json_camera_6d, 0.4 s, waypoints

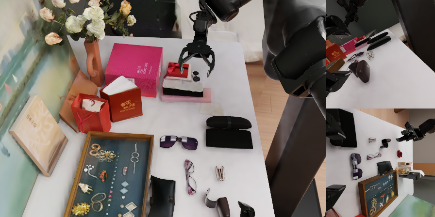R 114 -120 1249, -17 98 -11, -98 -15 15, 90. L 210 305 992, -5 -36 93, -44 84 30, 70. Camera 1035, 0 -69 -72
{"right": {"position": [0.114, -0.120, 1.249], "rotation": [-0.131, -0.134, -0.982, -0.977, -0.153, 0.151], "gripper": 0.090}, "left": {"position": [0.210, 0.305, 0.992], "rotation": [0.895, 0.398, 0.202, -0.443, 0.843, 0.305], "gripper": 0.070}}

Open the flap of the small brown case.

{"done": true}
